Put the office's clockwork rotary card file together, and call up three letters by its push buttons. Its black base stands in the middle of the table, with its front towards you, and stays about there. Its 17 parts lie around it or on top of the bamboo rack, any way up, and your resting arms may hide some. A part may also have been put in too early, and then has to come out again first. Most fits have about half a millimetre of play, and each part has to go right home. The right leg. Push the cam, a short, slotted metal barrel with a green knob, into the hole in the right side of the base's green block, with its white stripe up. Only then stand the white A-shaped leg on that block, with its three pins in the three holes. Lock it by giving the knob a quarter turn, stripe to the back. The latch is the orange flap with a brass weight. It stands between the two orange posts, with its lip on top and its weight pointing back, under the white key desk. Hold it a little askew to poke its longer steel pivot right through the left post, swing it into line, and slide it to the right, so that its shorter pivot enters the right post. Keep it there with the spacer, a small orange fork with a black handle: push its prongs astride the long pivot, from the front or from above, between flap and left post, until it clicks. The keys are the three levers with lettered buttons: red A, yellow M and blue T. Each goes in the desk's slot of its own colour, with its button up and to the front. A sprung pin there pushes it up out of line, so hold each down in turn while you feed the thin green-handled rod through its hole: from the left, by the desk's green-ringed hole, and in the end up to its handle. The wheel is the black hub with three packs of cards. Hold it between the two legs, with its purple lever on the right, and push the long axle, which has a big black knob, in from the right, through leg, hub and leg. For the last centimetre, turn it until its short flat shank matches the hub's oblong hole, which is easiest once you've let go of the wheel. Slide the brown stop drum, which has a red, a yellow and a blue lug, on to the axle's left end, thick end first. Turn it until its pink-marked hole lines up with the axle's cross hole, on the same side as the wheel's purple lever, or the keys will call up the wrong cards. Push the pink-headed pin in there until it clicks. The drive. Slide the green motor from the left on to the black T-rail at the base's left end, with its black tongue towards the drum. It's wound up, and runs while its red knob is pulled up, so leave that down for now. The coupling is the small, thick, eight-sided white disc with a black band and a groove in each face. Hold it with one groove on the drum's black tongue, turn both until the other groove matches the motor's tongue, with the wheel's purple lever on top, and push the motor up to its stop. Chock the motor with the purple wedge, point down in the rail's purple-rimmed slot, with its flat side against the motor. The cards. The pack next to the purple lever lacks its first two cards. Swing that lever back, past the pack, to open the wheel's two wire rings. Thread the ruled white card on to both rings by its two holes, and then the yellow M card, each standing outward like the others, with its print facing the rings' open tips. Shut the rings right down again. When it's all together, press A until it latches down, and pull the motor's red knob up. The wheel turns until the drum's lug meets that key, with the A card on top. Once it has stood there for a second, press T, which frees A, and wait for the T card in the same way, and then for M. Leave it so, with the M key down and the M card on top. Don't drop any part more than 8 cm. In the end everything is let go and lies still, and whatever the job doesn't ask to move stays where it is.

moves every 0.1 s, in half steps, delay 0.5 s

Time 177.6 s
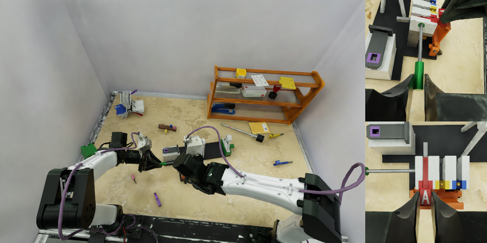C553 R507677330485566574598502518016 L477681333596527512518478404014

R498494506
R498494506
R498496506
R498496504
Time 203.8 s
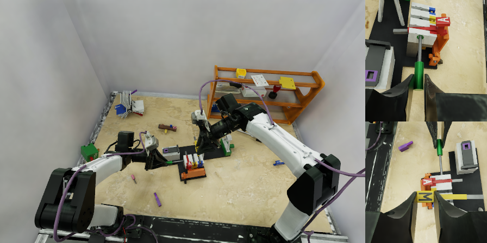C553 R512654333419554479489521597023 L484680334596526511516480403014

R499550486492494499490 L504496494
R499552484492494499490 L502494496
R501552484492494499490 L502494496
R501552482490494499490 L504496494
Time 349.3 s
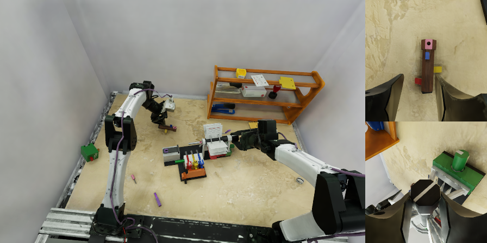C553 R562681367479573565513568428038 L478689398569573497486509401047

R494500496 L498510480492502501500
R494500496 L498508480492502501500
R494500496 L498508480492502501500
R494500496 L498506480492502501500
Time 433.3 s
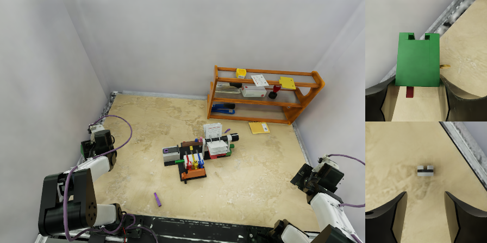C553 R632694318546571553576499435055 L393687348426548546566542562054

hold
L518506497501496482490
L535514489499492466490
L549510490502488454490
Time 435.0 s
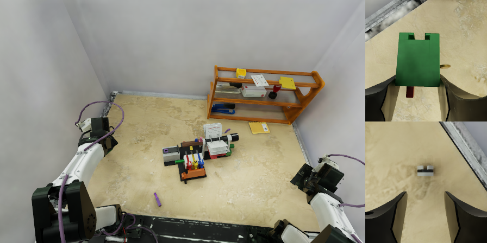C553 R632694318546571553576499435055 L409682350452576545562493578054

L569520491489472435490
L567522491485470435490
L567524491483470435490
L567524489481468437490
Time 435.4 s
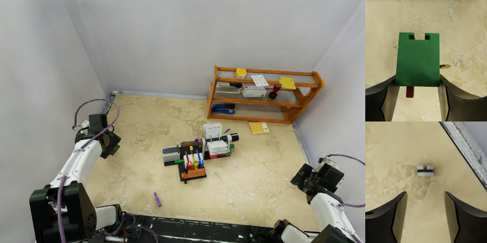C553 R632694318546571553576499435055 L418680351469584545550475583054

L565524489479468437490
L565524489475468438490
L566522491475468438490
L565520489473466438490
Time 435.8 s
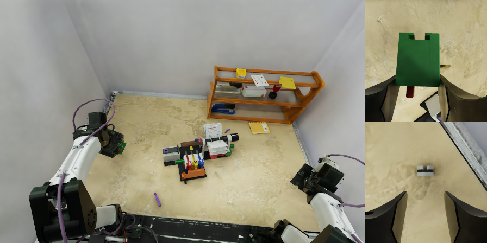C553 R632694318546571553576499435055 L427680352487590541528464589054

L567520489473466438490
L567518489473466438490
L569516491473468436490
L569516489473468436490
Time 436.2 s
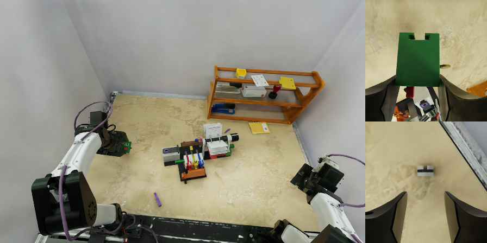C553 R632694318546571553576499435055 L433681352502594535506465593054

L569516489473468434490
L571518487471468434490
L565528485473472440490
L559536483476476446490
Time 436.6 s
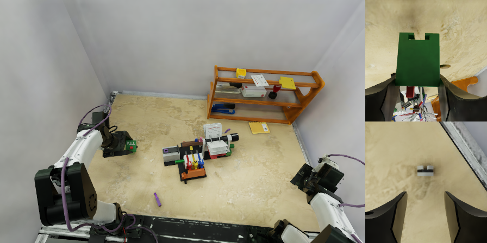C553 R632694318546571553576499435055 L439683353517594531483472595054

L549542480481486457490
L541540481483492467490
L533536481486498473490
L531534480488502477490
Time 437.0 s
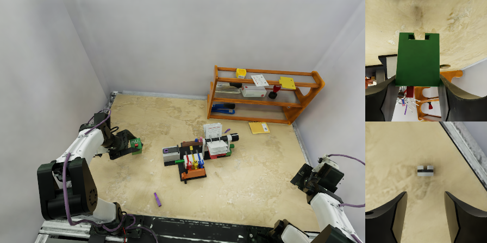C553 R632694318546571553576499435055 L445683355532590529464484592054

L528534478488502479490
L528536474488504479490
L528534472486504479490
L528532470484504479490
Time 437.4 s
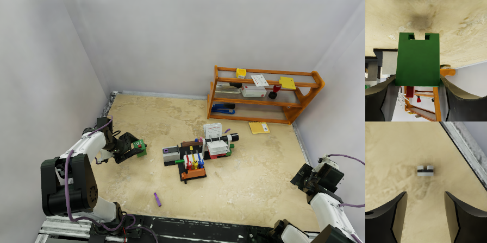C553 R632694318546571553576499435055 L448687355538588528456490589054

L528528468484504479490
L528524468486504479490
L528522468486504479490
L528520470486504479490
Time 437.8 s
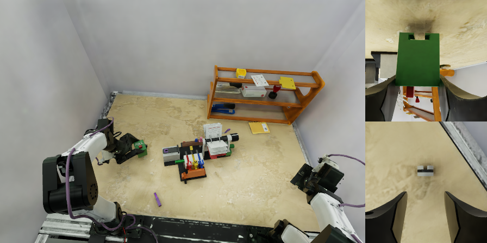C553 R632694318546571553576499435055 L448689355538588529455491589054

L528518470486504479490
L526518470486504479490
L524516472487504481490
L519506481491502487490
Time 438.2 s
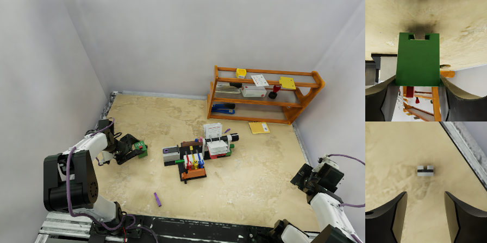C553 R632694318546571553576499435055 L448691355539588528455491589054

L513500487495502490490
L507498489496502494490
L504498494
hold
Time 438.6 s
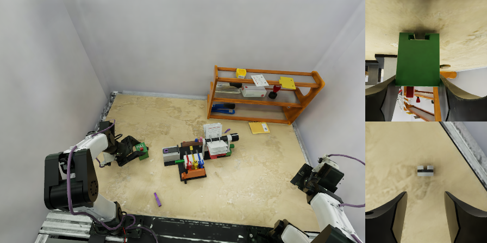C553 R632694318546571553576499435055 L450692353542587525455496589054

hold
L498498502
L498498502
L498498504
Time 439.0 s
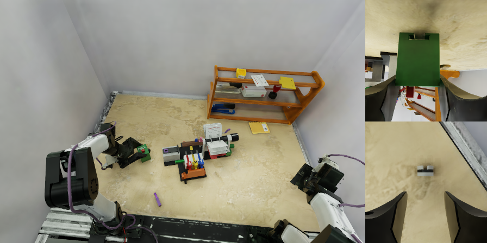C553 R632694318546571553576499435055 L452693352547585523456500590054

L498498504
L496498504
L496498504
L498498504
L498498504
L498498504
L498498502
L500500498
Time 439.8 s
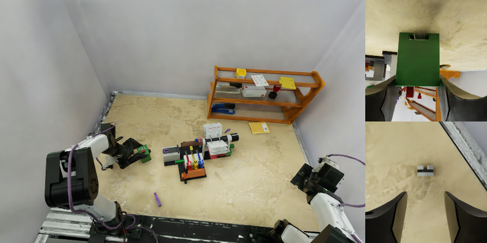C553 R632694318546571553576499435055 L452693351547585521456502590054

L500502498498500500523
L500502498500498500523
L498502498500498500520
L500504496
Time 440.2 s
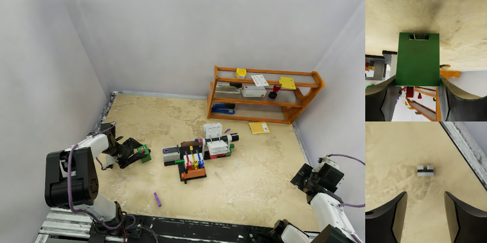C553 R632694318546571553576499435055 L452693351547585522456501590054

L500504496
L502504496
L500502496
L491484483496502500500
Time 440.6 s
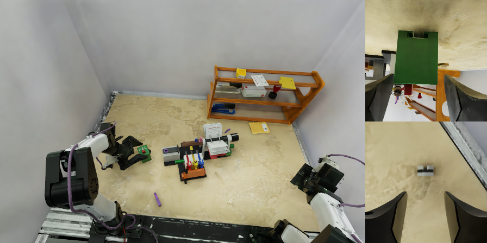C553 R632694318546571553576499435055 L452693351547585522456501590076

L484466471494502498500
L474446474496502500500
L465428487502500500500
L476438496
L487462493
L501482488
L503488490
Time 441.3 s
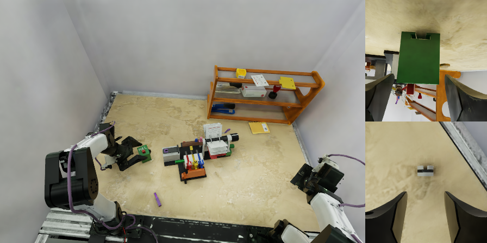C553 R632694318546571553576499435055 L450691349547586520456504590076

L502488494
L502488496
L500488500
L498488502
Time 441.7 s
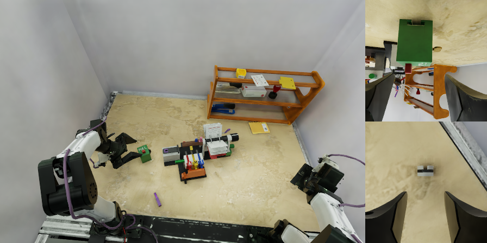C553 R632694318546571553576499435055 L447685350547585523455501589076

L498492504
L498496502
hold
hold
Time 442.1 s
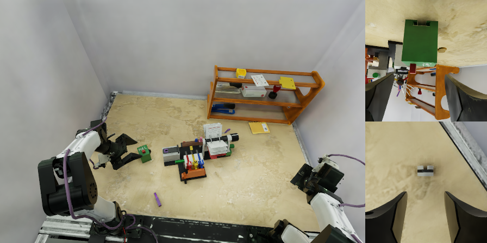C553 R632694318546571553576499435055 L447684348548585521456503590076

hold
L500500496503508514500
L497502490504518528500
L497498488507528542500
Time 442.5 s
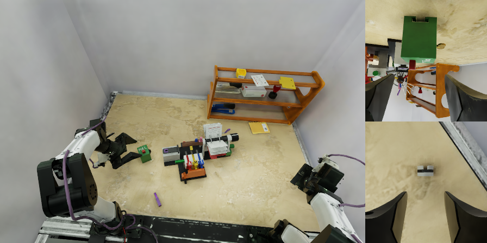C553 R632694318546571553576499435055 L447683349548585522457501590076

L499496488508534550500
L499498488508536552500
L495500486508534554500
L491502487508532554500
L489500487508532556500
L489498491510532555500
L489496493510534555500
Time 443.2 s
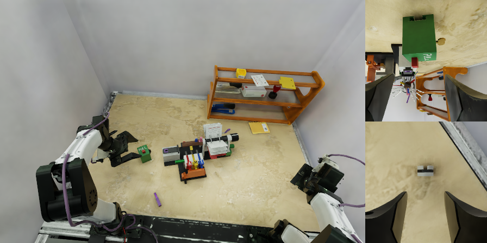C553 R632694318546571553576499435055 L448681348536591521471490595076

L488496495510532555500
L486494497512532557500
L484494499514530557500
L484492501517530559500
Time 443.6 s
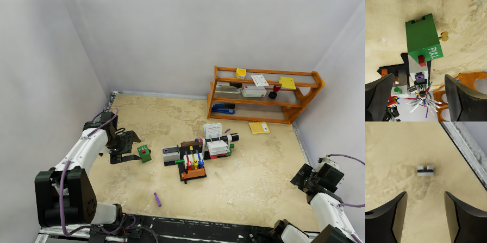C553 R632694318546571553576499435055 L450679346522595520488482598076

L482494503519528559500
L482494505521526559500
L483496507523526558500
L483500509525524558500
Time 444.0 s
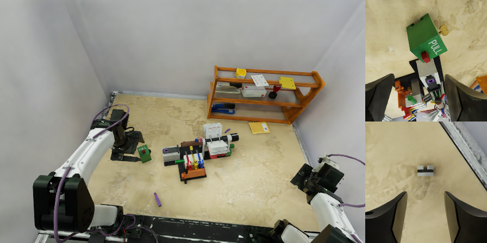C553 R632694318546571553576499435055 L452678344505597523510476597076

L483506509527522558500
L483510509529522560500
L485508513533520558500
L487506515535520558500
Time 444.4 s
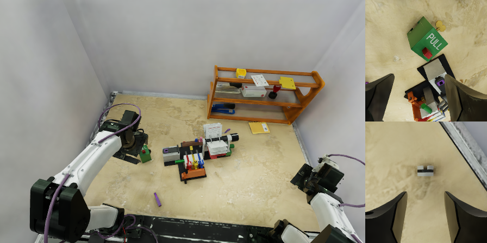C553 R632694318546571553576499435055 L453676343489594531532474591076

L487504519538518555500
L489504519540518555500
L491504519542518555500
L493502519546518553500
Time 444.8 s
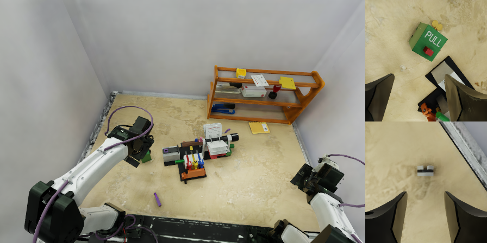C553 R632694318546571553576499435055 L455677341473586543554476581076

L495500518548518552500
L497496518548516550500
L501492518550516548500
L503490518550516548500
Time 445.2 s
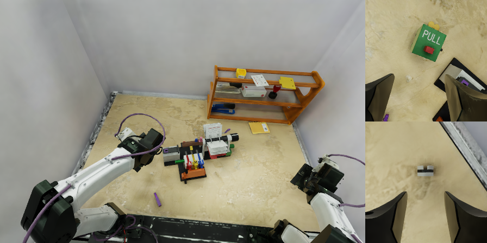C553 R632694318546571553576499435055 L456679340465575556568480571076

L499496512546514545500
L497496510539508539500
L495494508533504534500
L494494506530504528500
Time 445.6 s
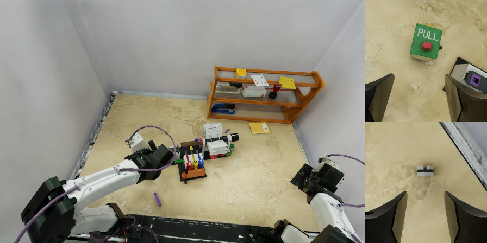C553 R632694318546571553576499435055 L458683339460558571581486557076

L490498503524502524500
L486502499518500521500
L488496501515496515500
L488496501513494513500
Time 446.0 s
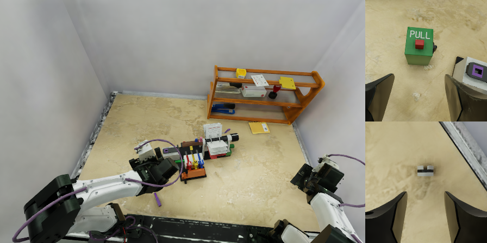C553 R632694318546571553576499435055 L460685339461539583589494545076

L486496499513494511500
L486498497511494511500
L486496497511494509500
L486496497511494509500
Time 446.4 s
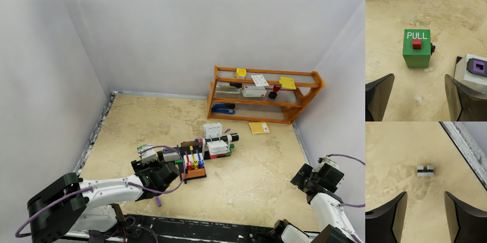C553 R632694318546571553576499435055 L461686339462533586591498541076

L486496499511494509500
L488496501509494507500
L492494503508496503500
L496492502506498502500
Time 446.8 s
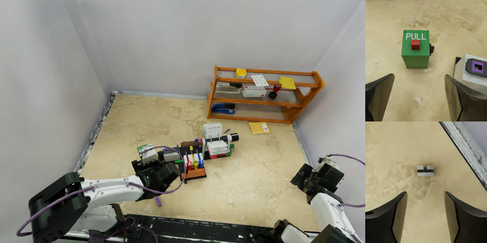C553 R632694318546571553576499435055 L461686339462532587591499540076

L498496500
hold
hold
hold
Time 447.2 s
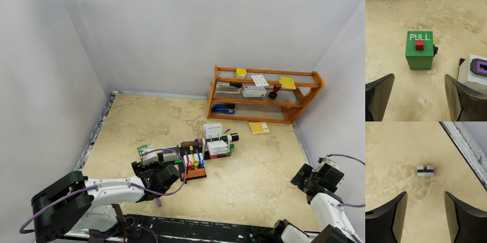C553 R632694318546571553576499435055 L459686339459527587591501542076

hold
L501504518500502496500
L503508536
L495514544
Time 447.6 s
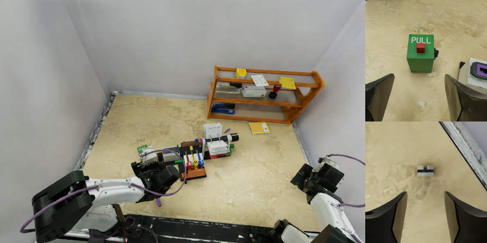C553 R632694318546571553576499435055 L459685339459525587590500543076

L496518546500500494500
L499518538
L505516534498506496500
L506512530498506494500
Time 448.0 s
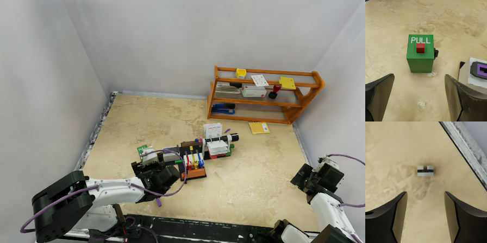C553 R632694318546571553576499435055 L458685340458525588590501543076

L506512528498506494500
L506512522498506494500
L503514518496506496500
L501516516496506496500
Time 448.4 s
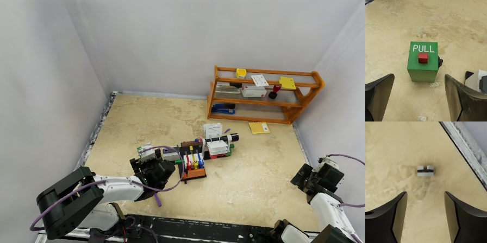C553 R632694318546571553576499435055 L455687344456524586589502545076

L497516518496504498500
L499516516496504496500
L505512514496504496500
L509510509498506494500
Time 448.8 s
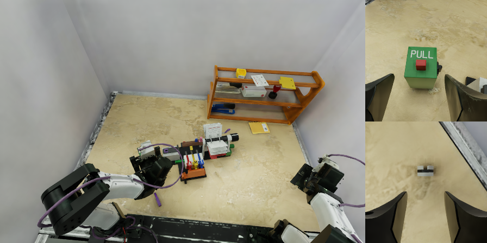C553 R632694318546571553576499435055 L454688347455524586589501546076

L511508509498506494500
L509508509498506494500
L509510507496506496500
L506508506498504496500
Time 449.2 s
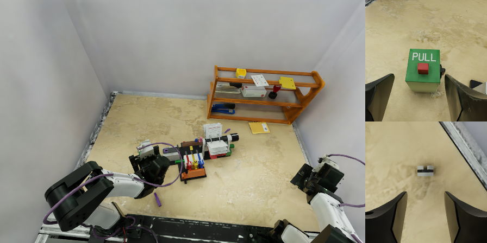C553 R632694318546571553576499435055 L453689348454524586589503546076

L506506504
L504502504
hold
hold
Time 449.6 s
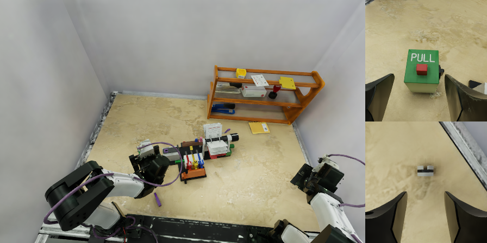C553 R632694318546571553576499435055 L453689349455525586589502546076

hold
hold
L500498500500500500460
L500498500500500500460
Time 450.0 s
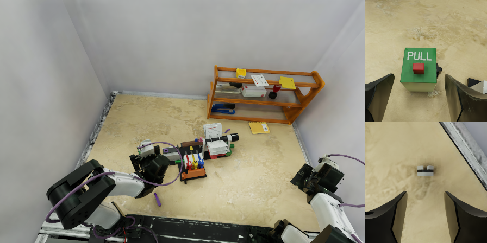C553 R632694318546571553576499435055 L454690349457526586590502544076

L500498500500500500469
L498498498500500502483
L498498498500498502483
L498498500500498500483
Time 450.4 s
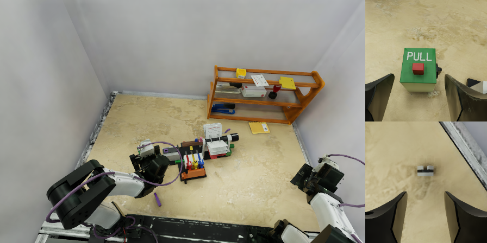C553 R632694318546571553576499435055 L454690349457526586590501544066

L496488496496500504490
L493476492494500506490
L493462492494500506490
L498448496
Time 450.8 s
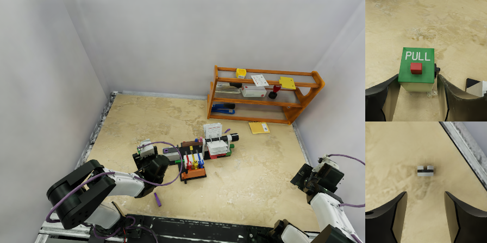C553 R632694318546571553576499435055 L454690349458527587590501544053

L506436506504500498490
L509434507506500496490
L506452506506500496490
L504468504
L502482502
L504486504
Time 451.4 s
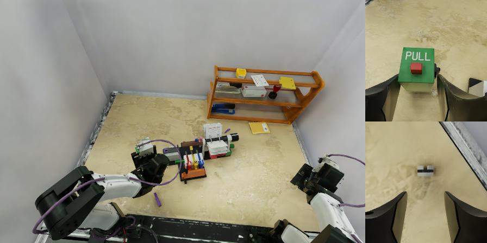C553 R632694318546571553576499435055 L453686348457528586590504544053

L506482504
L506482506
L506482506
L504484506
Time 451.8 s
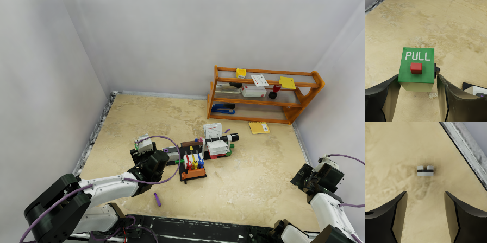C553 R632694318546571553576499435055 L453681349457527586590503544053

L502490504
L500496500
hold
hold
